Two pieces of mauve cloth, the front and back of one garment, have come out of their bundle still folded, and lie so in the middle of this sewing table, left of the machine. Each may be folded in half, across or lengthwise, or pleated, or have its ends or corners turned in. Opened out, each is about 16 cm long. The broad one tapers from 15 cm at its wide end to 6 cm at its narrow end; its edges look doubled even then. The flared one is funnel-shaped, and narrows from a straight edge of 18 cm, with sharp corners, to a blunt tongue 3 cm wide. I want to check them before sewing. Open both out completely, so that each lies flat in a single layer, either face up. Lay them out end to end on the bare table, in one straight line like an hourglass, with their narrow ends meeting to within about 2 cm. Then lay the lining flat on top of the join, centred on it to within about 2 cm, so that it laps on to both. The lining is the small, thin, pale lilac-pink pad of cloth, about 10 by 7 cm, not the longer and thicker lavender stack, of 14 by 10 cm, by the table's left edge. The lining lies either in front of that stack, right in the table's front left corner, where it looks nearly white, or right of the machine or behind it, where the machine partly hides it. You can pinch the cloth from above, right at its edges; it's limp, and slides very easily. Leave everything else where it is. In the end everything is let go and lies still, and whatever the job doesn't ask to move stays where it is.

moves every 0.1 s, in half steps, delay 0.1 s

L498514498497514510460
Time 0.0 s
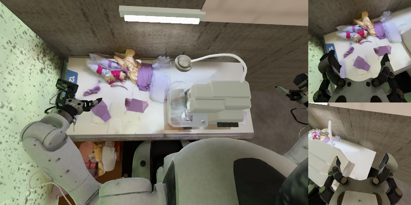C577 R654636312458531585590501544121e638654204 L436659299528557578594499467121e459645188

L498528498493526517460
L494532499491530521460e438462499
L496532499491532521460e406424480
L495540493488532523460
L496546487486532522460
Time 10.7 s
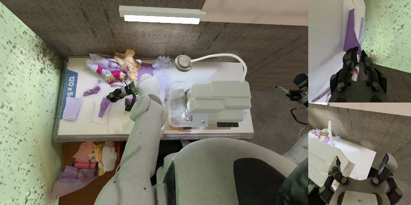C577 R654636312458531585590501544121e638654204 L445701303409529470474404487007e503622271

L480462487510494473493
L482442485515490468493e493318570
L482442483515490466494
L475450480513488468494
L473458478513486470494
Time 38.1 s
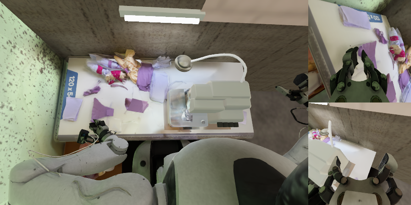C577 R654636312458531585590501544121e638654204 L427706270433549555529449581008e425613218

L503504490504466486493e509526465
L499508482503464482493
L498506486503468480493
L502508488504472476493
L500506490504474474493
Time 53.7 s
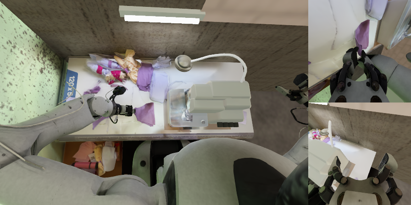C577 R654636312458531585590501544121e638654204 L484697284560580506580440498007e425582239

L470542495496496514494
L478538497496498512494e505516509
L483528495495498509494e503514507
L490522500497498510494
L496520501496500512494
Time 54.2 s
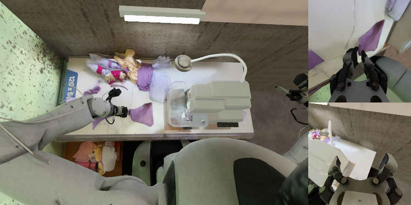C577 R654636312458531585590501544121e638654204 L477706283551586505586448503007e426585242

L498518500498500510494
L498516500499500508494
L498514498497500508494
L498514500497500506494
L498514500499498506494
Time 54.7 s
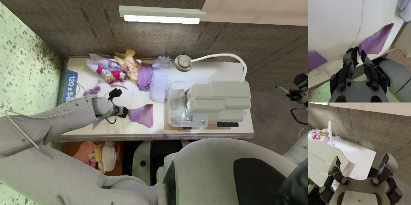C577 R654636312458531585590501544121e638654204 L475710283544590503590456504007e427585245

L498514500499498508494
L502506498
L504502499
L504500499
L504500499
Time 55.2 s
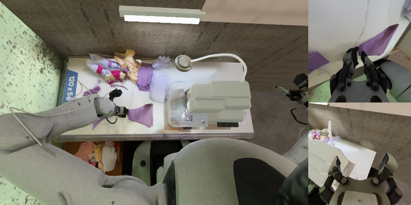C577 R654636312458531585590501544121e638654204 L475712283541591503591459505007e428586246

L504500499
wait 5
L500498500500500500514
L500496500500500500514
L494470501496498514510
L486446500494494527500
L469450503496490526500
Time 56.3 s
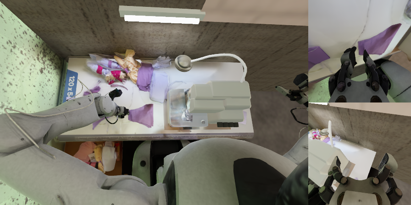C577 R654636312458531585590501544121e638654204 L473709283533594501594467508018e428584245

L445470500497490522500
L448486498497492518500e486494470
L445494500500492514500e486502470
L438500499500490514500
L430502497500488516500
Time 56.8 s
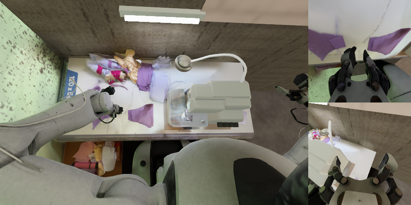C577 R654636312458531585590501544121e638654204 L461703282516599500598485516018e425579239

L454500499500494510500
L462500498499496508500
L462502498499494508500
L462502498499494508500e493508483
L468500497499496506500e493508483
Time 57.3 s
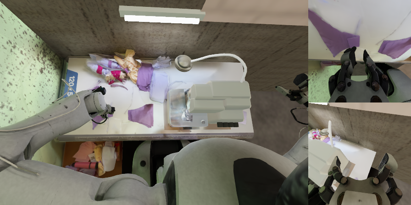C577 R654636312458531585590501544121e638654204 L450704282506600500598494521018e424579237

L476500498501496504500
L480502499501496504500
L482502499499496504500
L482500499
L484500498499498504500
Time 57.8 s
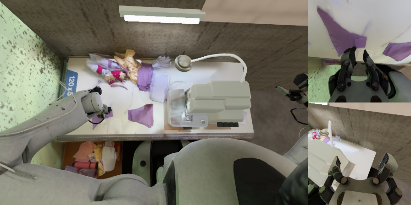C577 R654636312458531585590501544121e638654204 L445704282503600500597497524018e423580234

L484500500
L486500500500498502500
L490500498
L496500499
hold
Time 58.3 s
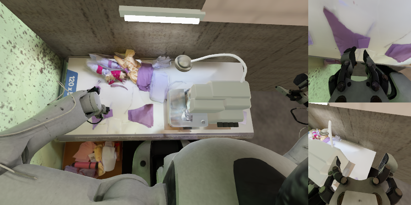C577 R654636312458531585590501544121e638654204 L442704282501600500597499525018e423580235

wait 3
L498516498
L498530500500496502500
L502532498
L502526498500498500500
L502520500
L502516500
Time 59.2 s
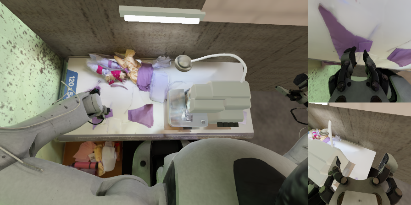C577 R654636312458531585590501544121e638654204 L442710281500600500596500528018e424582238

L504514503
L504514501500498500500
L504514501
L502514500
L502508502
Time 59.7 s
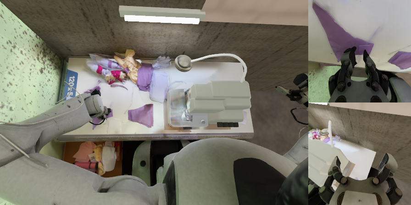C577 R654636312458531585590501544121e638654204 L442713281500600500596500530018e425584240

L504502503
L504500503
hold
hold
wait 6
L500500500500500500481
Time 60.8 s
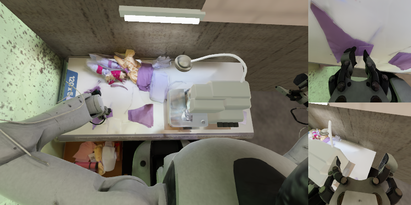C577 R654636312458531585590501544121e638654204 L442714282500600500596500529018e425584241

L500500500500500500481
L500500500500500500492
L500500500500500500493
L500500500500500500493
hold
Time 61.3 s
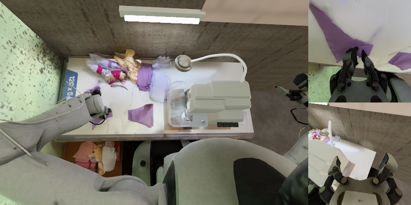C577 R654636312458531585590501544121e638654204 L442714282500600500596500529008e425584241

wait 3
L504482501502502514493
L508464501505504531493
L524458504505506533493
L528464504503506533493
L531472507501508533493
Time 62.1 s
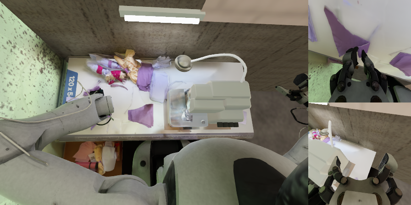C577 R654636312458531585590501544121e638654204 L443708282478598503594520528008e428582244

L534480503497510534493
L534484501497508534493
L530484503497510536493
L529486507496516540493e672470634
L541492508494520540493e686494609
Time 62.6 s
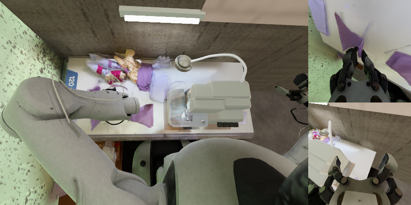C577 R654636312458531585590501544121e638654204 L452704282451587503585548523008e447578266

L554508506492524525493
L554522502492524511493
L543520496493518503493
L535518499493514493493e555496512
L529518498492512485493e547484507
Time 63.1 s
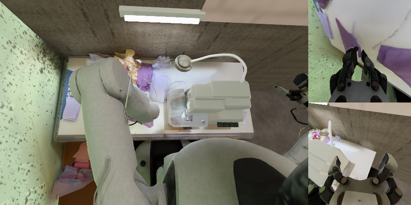C577 R654636312458531585590501544121e638654204 L464707282441580508580559505008e475581281

L518510503494512487493
L508506499497508493493
L508506499496506487493e522482501
L510508498493506479493e516474498
L500502502495506483493
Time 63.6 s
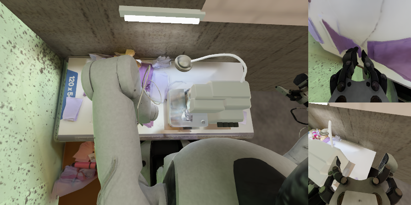C577 R654636312458531585590501544121e638654204 L471711281454589507588546495008e481577282

L498500502497502491493
L500500500497502491493
L506504499496504485493
L502504498495504483493
L502504498494504485493
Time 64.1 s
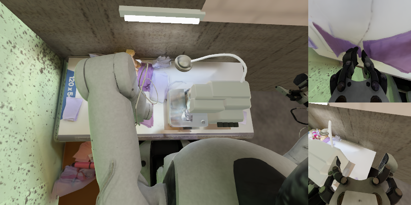C577 R654636312458531585590501544121e638654204 L473712281467594505594534489008e480574281

L498502500497500493493
L496500501
L496498501
L496498501
L496498501
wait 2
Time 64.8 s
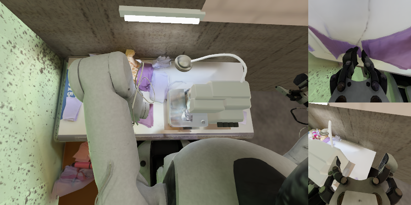C577 R654636312458531585590501544121e638654204 L473712281471596504595529488008e478573281

hold
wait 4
R500528488486506498467 L500498500502500500514
R502556474470514495467 L500494500502500500513
R498560471468514495479e513478443 L496466497498498488509
R494554473472510498500e525470439 L494440499493496477500
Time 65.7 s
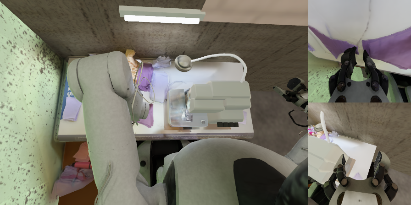C577 R655643309464542584593505537091e638654201 L473711281474596503596527488018e476571280

R496548475476506496500 L487438504495494481500
R497544477479508495500 L469450507500494484500
R497546477476510496500e526470462 L451456503505496483500e434452455
R495544479476508498500e535460457 L443460501504496484500e436458454
R498548475475506494500 L443466499502494486500
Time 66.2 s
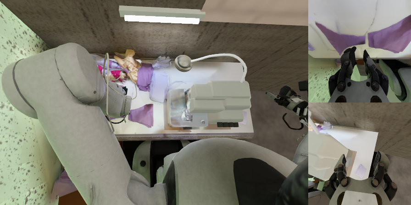C577 R655654303473559576596510526089e642648190 L466698281492600501599508491019e464556271

R497546477477508494500 L435470502504496486500
R495544479478508497500e530468478 L430472506506496487500
R495542479476508498500e540460476 L429472503506496489500
R498548473472508496500 L429470503506496489500
R497544477477508494500 L431472504504494488500
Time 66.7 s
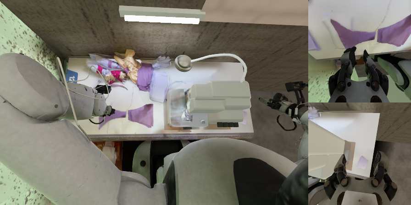C577 R655667297482577561598512514089e650640185 L449690281507600504600493493019e451550260

R495544479478508497500e535466493 L430472506504494486500e455494453
R495544479476508496500e545458495 L430472506506496487500e455498453
R498546475474506496500 L430472506506496487500
R498546475476508496500 L433472504506496489500
R499546478476508496500e541466512 L428472505506496489500
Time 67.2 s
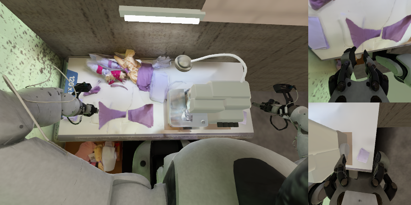C577 R655677292489587547599511504089e657634186 L435683281519598507598481495019e442549251

R497544479476508496500e550456518 L433472504504496486500
R502546476474508496500 L429474503504496488500
R500548476474508496500 L428474505506496489500
R501544478476508496500e540466532 L430474506506496489500
R499542480478508497500e545460535 L433476502504494486500e457538453
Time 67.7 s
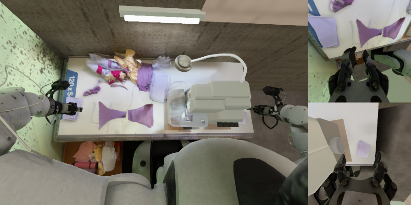C577 R654689286494596528599508492089e665628191 L418675282531594511595469496019e435554243

R503542478479506495500 L437478502504496488500e455542449
R501536482480506497500 L448478510508496489500
R500526488484506498500e527472534 L458480512507496493500
R501514496492502499500e527468524 L475494502e480526471
R505516491490500497500 L493500503e481520465
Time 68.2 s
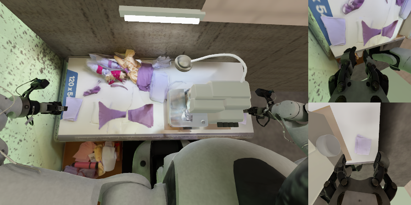C577 R654697283498599514599505484089e673621199 L405670281539591514592461498019e427562236

R502522486488504498500 L504498511
R500520490490504498500 L502496510
R501516492492504499500e518474527 Le488514476
R501512494492502499500e520470529 Le485518467
R507512491490500497500 L503498507
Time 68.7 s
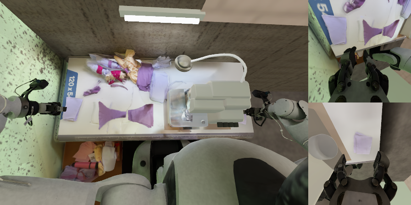C577 R654701280499600505598502481089e676617204 L405670282539591515592460498019e424565229

R503512494492502499500
R501510496494504499500
R501510496 Le486522470
R500506498e508484513 Le486522470
Re508482513 L503498507
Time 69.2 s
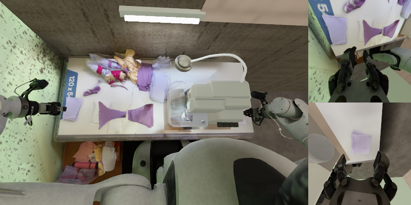C577 R654704279499600501598501479089e678615208 L405670282540591516592460498019e423567226

R507500497
R503502496
hold
hold
hold
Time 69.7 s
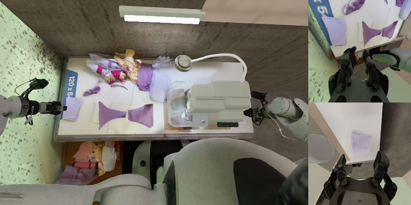C577 R655704279500600501598500479089e679613209 L405670282539591515592460498019e422567225

hold
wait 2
R502520498498502500500
R502536498
R502536500500502500500
R499528504
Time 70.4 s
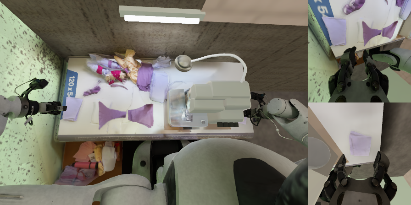C577 R655709278500600500598500478089e679614210 L405670282539591515592460498019e422568224

R498524502500502500500
R498514502
R497510504
R499512504
R500512502
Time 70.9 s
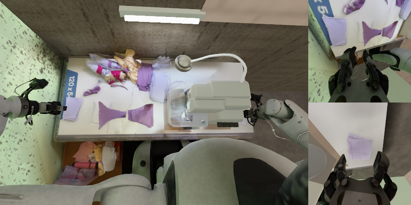C577 R655713278500600499597499477089e678617211 L405670282539591515592460498019e422568224

R498512502
R497512504
R497512504
R497506504
hold
